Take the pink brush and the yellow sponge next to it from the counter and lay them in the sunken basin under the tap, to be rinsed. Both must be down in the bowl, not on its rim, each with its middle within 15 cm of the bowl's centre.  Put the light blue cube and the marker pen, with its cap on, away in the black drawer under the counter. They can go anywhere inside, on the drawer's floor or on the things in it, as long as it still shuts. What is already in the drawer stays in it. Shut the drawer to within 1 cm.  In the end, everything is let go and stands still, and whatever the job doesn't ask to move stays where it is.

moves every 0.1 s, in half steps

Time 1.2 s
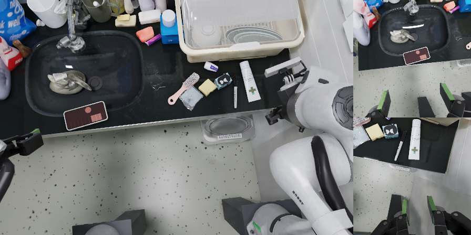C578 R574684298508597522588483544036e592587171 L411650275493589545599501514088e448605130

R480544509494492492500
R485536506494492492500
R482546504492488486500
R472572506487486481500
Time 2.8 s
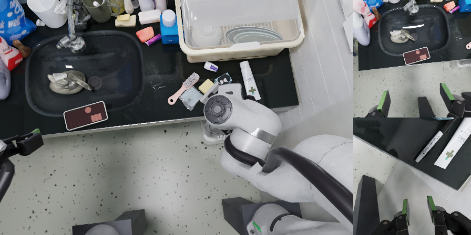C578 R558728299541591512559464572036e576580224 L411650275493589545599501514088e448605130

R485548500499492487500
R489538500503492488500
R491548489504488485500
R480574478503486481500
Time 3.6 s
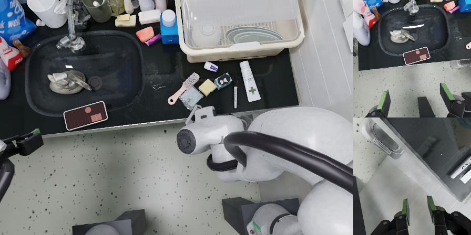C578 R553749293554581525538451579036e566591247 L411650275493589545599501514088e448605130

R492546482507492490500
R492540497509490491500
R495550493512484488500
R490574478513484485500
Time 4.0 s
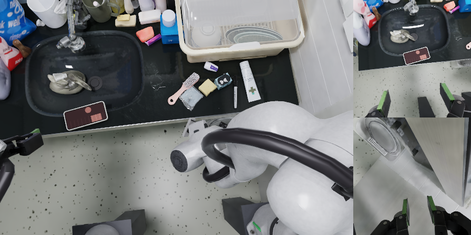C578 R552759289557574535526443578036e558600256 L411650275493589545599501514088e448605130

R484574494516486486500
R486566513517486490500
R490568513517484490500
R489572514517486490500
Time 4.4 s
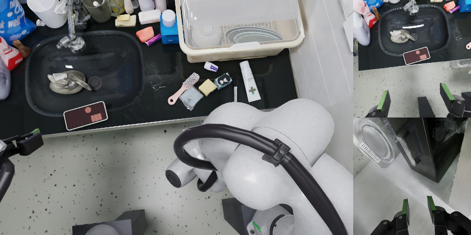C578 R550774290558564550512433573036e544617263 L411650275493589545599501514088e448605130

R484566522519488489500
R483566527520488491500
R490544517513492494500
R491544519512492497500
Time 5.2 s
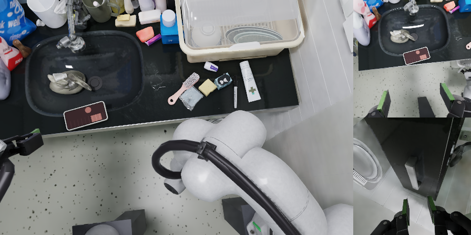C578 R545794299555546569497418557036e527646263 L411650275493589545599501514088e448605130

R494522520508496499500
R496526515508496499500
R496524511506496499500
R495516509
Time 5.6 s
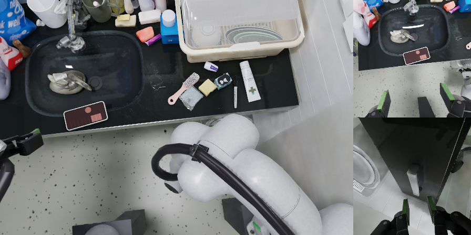C578 R544799302554543573495415553036e525652262 L411650275493589545599501514088e448605130

R496512511504498498500
R500514509504498498500
R497516508505498498500
R496514506
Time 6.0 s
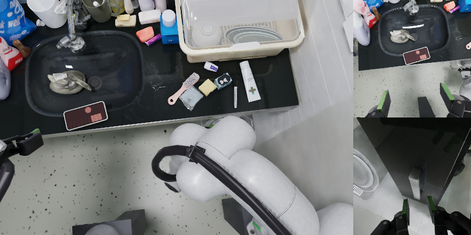C578 R543801303553540574494414551036e524656262 L411650275493589545599501514088e448605130

R498508505504498500500
hold
hold
hold
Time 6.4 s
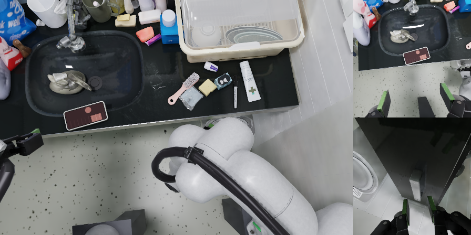C578 R543802304553539575494413550036e524658261 L411650275493589545599501514088e448605130

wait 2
R510508513
R520514526
R533524540
R536528547
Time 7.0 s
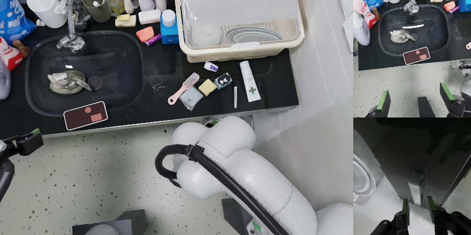C578 R548805310553539576493413549036e525660263 L411650275493589545599501514088e448605130

R532526543
R524522535
R515516524
R512514521
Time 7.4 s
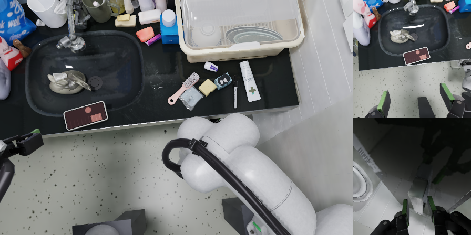C578 R553808317553539576493413549036e528663265 L411650275493589545599501514088e448605130

R509510516
R507508510
R502504504498500501463
R501504502497500499463
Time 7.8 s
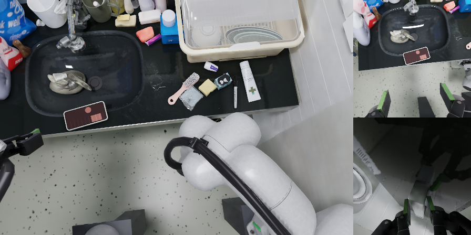C578 R554809318553539576493413549028e529664266 L411650275493589545599501514088e448605130

R500502500497500499467
R500500500500502500476
R502500495500502500477
R501500488500502500477
R504500474
R506498460
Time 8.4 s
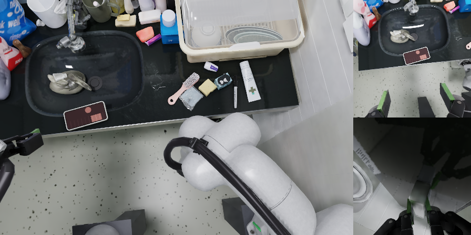C578 R554809316553539576493413549023e529664266 L411650275493589545599501514088e448605130

R508498444
R507498438
R509496431
R511496425
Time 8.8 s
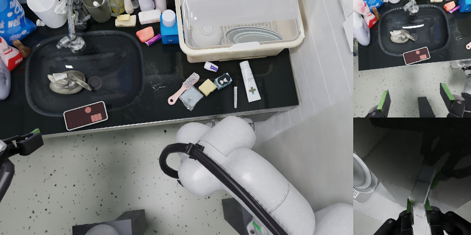C578 R555809305553539576493413549023e526664263 L411650275493589545599501514088e448605130

R511496421
R511496421
R510496423
R510496423
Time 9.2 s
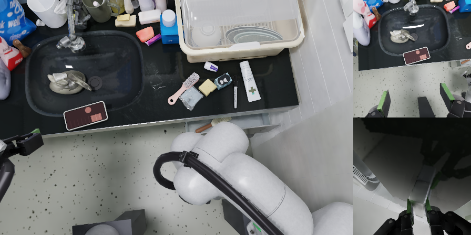C578 R557808290553539576493413550023e522664259 L411650275493589545599501514088e448605130

R510496423
R510496423
R510496423
R510496423
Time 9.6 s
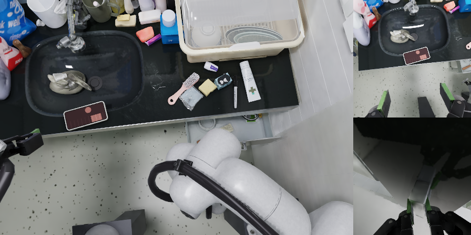C578 R559808276553539576493413550023e519665254 L411650275493589545599501514088e448605130

R510496423
R510496423
R507498451
R506498458
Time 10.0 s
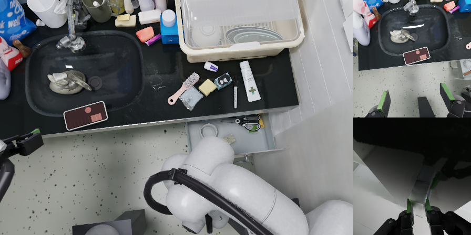C578 R560807264553539576493413550023e516667250 L411650275493589545599501514088e448605130

R505498463
R507498456
R506498458
R506498469
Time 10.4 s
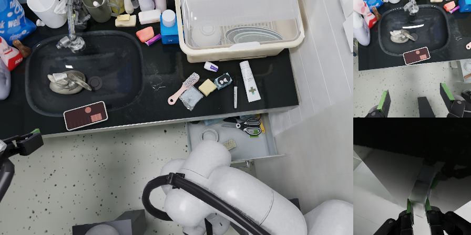C578 R561807258553539576493413549023e515668247 L411650275493589545599501514088e448605130

R503498477e490500483
R503498477e490500483
R504498474
R503498477
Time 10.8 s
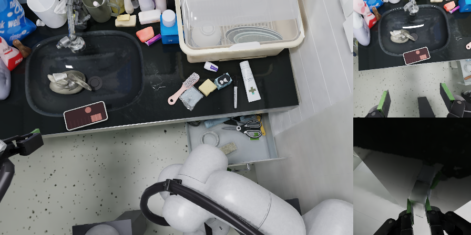C578 R561807254553539576493413549023e513668245 L411650275493589545599501514088e448605130

R505498481
R505498481
R505498481
R504498485
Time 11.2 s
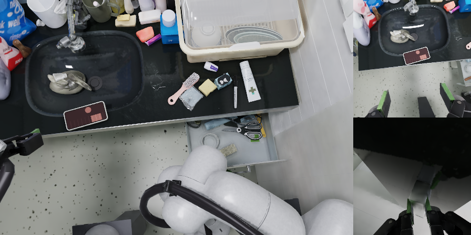C578 R562806252553539576493413549023e513669244 L411650275493589545599501514088e448605130

R502500490e495498489
R501500493e496498491
R501500493
R501500493
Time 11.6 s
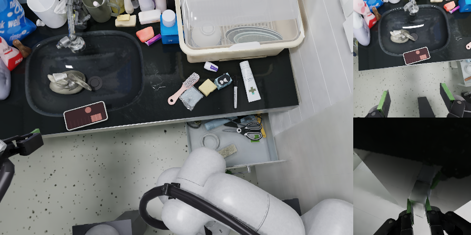C578 R562806252553539576493413549023e512669243 L411650275493589545599501514088e448605130

R502500495
R502500495
R502500495
R502500495
R502500495
R503500497
hold
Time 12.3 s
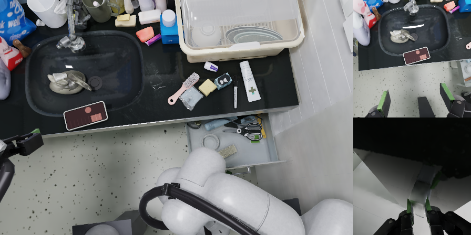C578 R562806251553539575494413550023e512669243 L411650275493589545599501514088e448605130

hold
hold
R502500499500500500514
R501500497500500500514
R500498496500500500514
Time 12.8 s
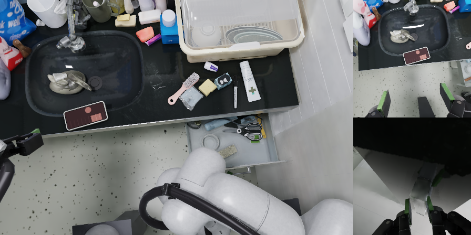C578 R563806250554539574494414550033e512668242 L411650275493589545599501514088e448605130

R494496501500498500507
R488484483
R490470463
R482434473490494498500e493426494
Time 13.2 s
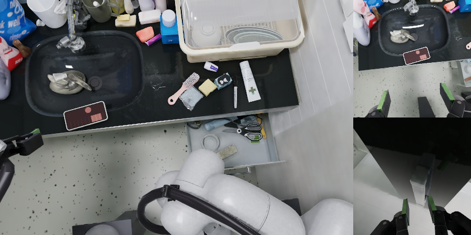C578 R562802244554541574493415552037e512664242 L411650275493589545599501514088e448605130

R476410500478492494500e507378516
R471394539469494494500
R474398560466494493500
R476410574468490492500
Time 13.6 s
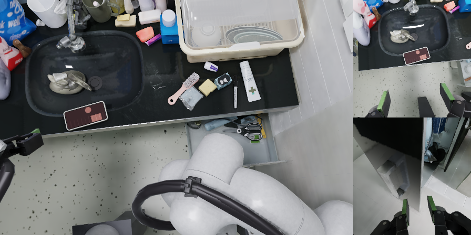C578 R558783250552553567486428568037e520636248 L411650275493589545599501514088e448605130

R474414575471488493500
R467418578476486495521
R466422583476488495521
R471428592479488496518
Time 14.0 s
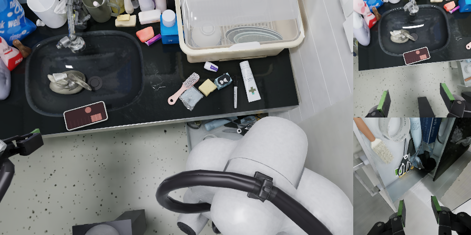C578 R552766266550563560478443579053e538610251 L411650275493589545599501514088e448605130

R472432595479488496509
R471438598481486497500
R471440598481488497500
R476450585486490498500
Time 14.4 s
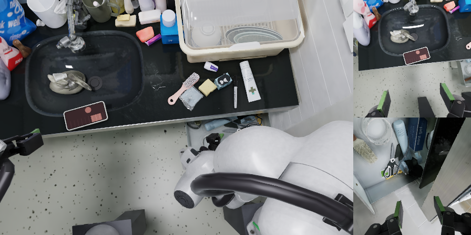C578 R546754285546570554470455584058e554596247 L411650275493589545599501514088e448605130

R479458572488492499500
R482464563490490498500
R486474548493494499500
R489472549493496499500
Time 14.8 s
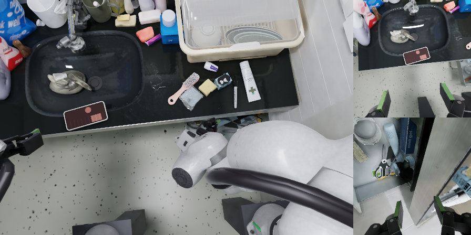C578 R543748295544574551467461586058e560591245 L411650275493589545599501514088e448605130

R485468555492492497500
R480456574490492498500
R491470550493494499500
R492474545493494499500
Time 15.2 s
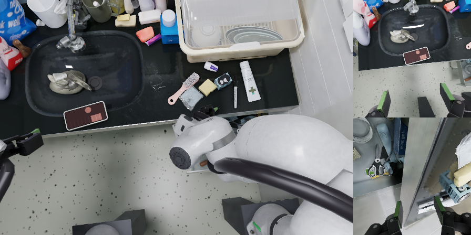C578 R540742305542577548463466587058e564590244 L411650275493589545599501514088e448605130

R487468554492492497500
R483456575490494498500
R491472550494496496500
R491474543492494497500
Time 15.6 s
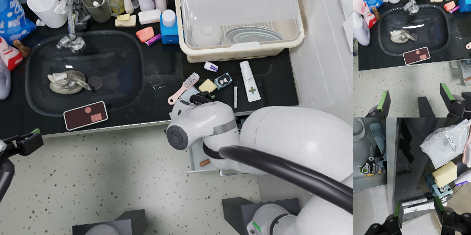C578 R537736315541579545459472587058e566589244 L411650275493589545599501514088e448605130

R488468553489492496500
R486456576488492497500
R494472551492494497500
R497480543490494498500
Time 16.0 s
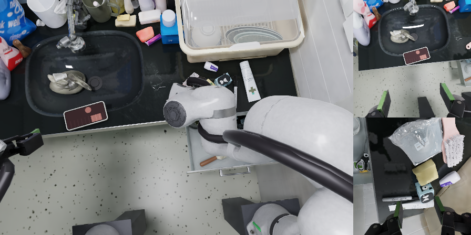C578 R535730325540582540455479587058e567589245 L411650275493589545599501514088e448605130

R499476548488492497500
R499470562486492498500
R499478546488494497500
R500486529492496497500
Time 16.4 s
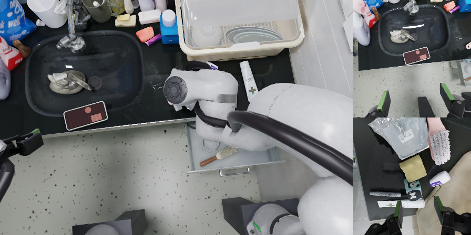C578 R534726333539585535451487586058e568590247 L411650275493589545599501514088e448605130

R511494519493496499500
R522502510491496500500
R521506508491496500500
R514502507493496499500
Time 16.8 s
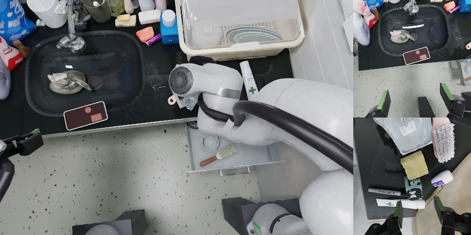C578 R537727334538587530450492586058e570591249 L411650275493589545599501514088e448605130

R511502506495496498500
R515502509496496500500
R517502510494496501500
R514500507496496500500
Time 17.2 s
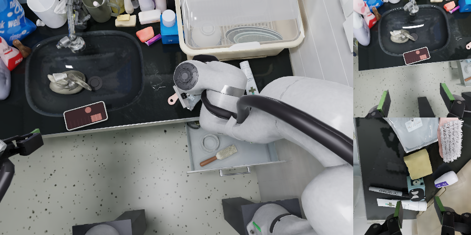C578 R540729335537589527448495585058e571591249 L411650275493589545599501514088e448605130

R507496506
R502496505
R503494507
R505494507
R505494507
R505494507
R506494508
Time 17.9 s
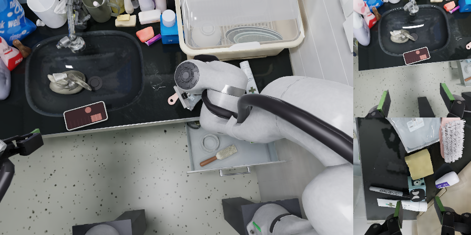C578 R540729335537589527448496585058e571591249 L411650275493589545599501514088e448605130

R506494508
R503496507
R502496505
R502496505
R502496505
R502496505
R502496505
R502498504
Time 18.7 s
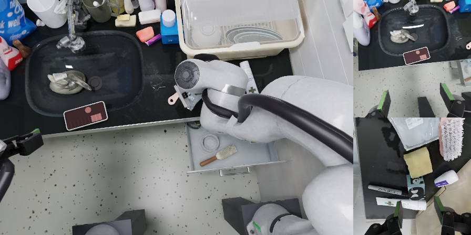C578 R540728335537589527447496585058e571591250 L411650275493589545599501514088e448605130

hold
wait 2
R507514506502506499500
R514528507505512498500
R519548513505510496500
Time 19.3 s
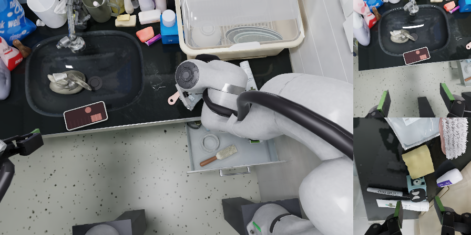C578 R542732336540588527452495587058e571593252 L411650275493589545599501514088e448605130

R521554517504506498500
R519542518
R513530514
R505516507502500499460
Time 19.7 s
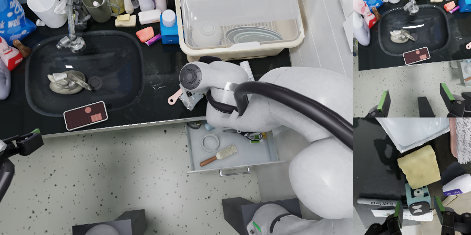C578 R546740339541587527453494588056e570597258 L411650275493589545599501514088e448605130

R502512505500500500460
R502506504500500500460
R501500502500500500460
R497498499500500500462
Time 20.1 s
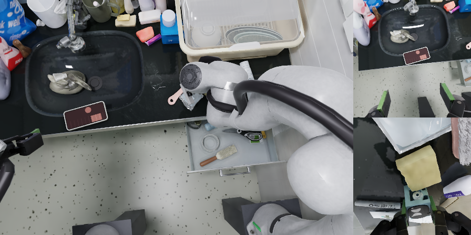C578 R546741339541587527454494588038e570598259 L411650275493589545599501514088e448605130

R497494497500500500462
R490480491500500500462
R484466488
R479452481
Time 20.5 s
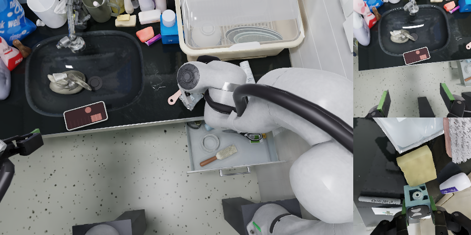C578 R544737338541587528453494588037e570596256 L411650275493589545599501514088e448605130

R479450481
R487470486
R497492493
R501506497
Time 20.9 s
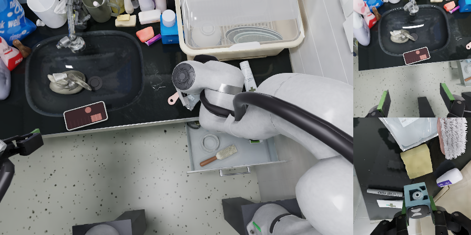C578 R542732336541587527453494588037e570593252 L411650275493589545599501514088e448605130

hold
hold
hold
hold
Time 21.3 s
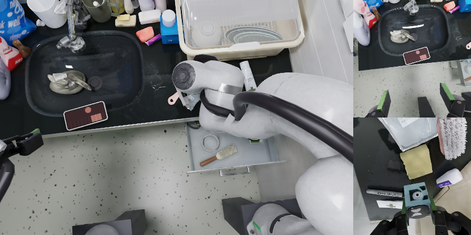C578 R541732336541587527453494588037e570593252 L411650275493589545599501514088e447605130

R514500478500504500490 L519512509498506501480
R526498456501508497490 L538526521498514501480
R536496438500510496490 L553538531497518499484
R536496438500510496490 L551538532497518499493
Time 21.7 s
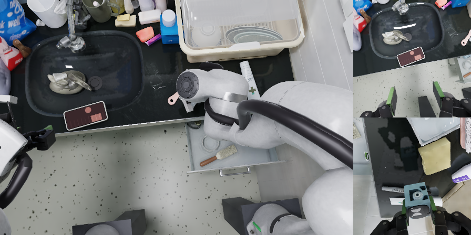C578 R547732327544586525459495591037e571590248 L419656279497590544600501504068e443602132

R535498441500512496490 L550534528496516502500
R536502438501512497490 L552534529498516501500
R536506438500510496490 L554536529498518501500
R538510437498510496490 L555538530498518501500
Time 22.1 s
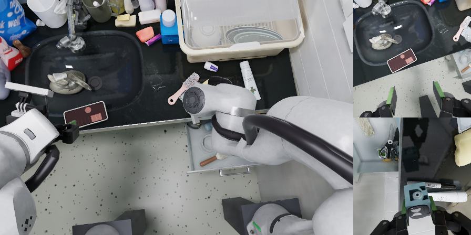C578 R555733315549585521466496594037e572587242 L430663285502591542600503491068e438597138

R521506464 L532522519498510501500
R524508465502506499490 L532522519498510501500
R531516456501508497490 L540528522498514501500
R541524440498508496490 L559540531497516499500
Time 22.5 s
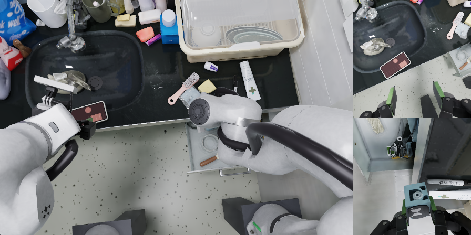C578 R561736305551584518471497596037e573586240 L438669289505591540598503481068e435592144

R522512466 L535526524497510499500
R523518472500504500490 L530520519500510500500
R530532463502506499490 L542524521499512503500
R539544450499506498490 L560542528498514501500
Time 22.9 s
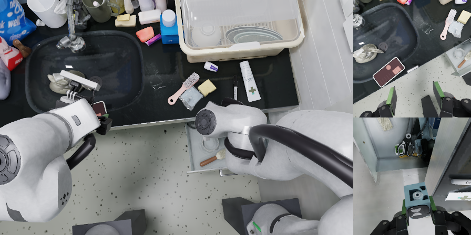C578 R567741297553583515475498597037e573586240 L447675293507592539596504472068e433587153

R521526473 L536526523498508501500
R519530483500502500490 L530520519500508500500
R524544476500504500490 L540526517500512500500
R534562463 L560542526497514499500
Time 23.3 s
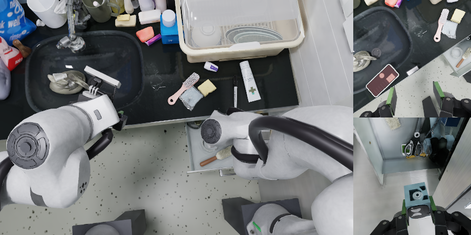C578 R572749291554583513478499598037e573589246 L456681297510592537594504465068e432583162

R519536483 L536528523500508500500
R516534491502502499490 L531518521500506500500
R520548487 L540524517500508500500
R528570479498504501490 L560540526498512501500
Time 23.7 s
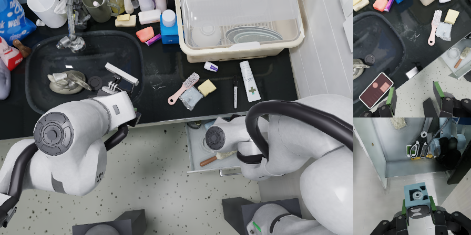C578 R577759286554583512480500598037e572594254 L464687301512593536591504459068e433580173

R514546492 L538528522500508500500
R514538498501502502490 L532522519500506500500
R520548491500504500490 L540524517500508500500
R529572483498508501490 L560540526500512500500
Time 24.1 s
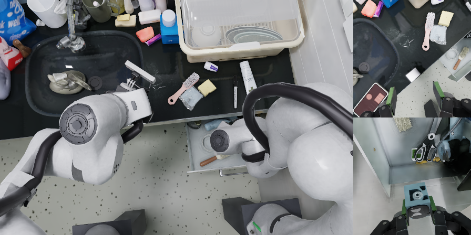C578 R581769284554584509483501599037e571601263 L473693305514593535588505453068e436578184

R514546496 L536528523500506500500
R513538501501506502490 L530522519500504500500
R521546493501510502490 L540524517500508500500
R531572491496512502490 L561540524500510500500
